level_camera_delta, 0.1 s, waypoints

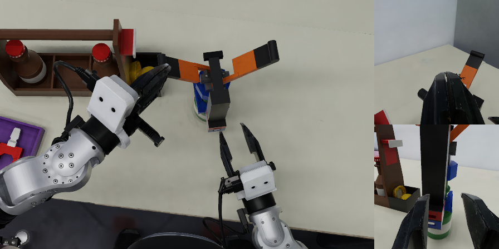R 75 835 202, -33 -5 94, 94 -2 33, 32. L -32 661 244, 65 8 75, 76 0 -65, 0. Camera 967, 0 97 25, 100 0 0

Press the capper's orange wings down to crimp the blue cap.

R546382538489443489468 L498508535497497500500
